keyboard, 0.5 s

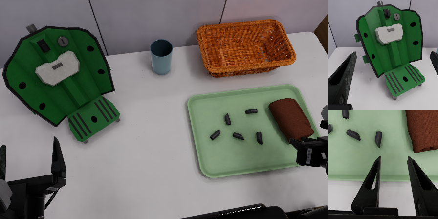R 334 548 175, -16 77 62, 99 12 11, 32. L -254 428 126, -17 -5 98, 99 0 17, 92. Camera 674, 0 90 44, 100 0 0

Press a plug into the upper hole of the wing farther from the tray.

R> a20 f24 w28 k17 e1 l3 x1 L> d63 f2 w25
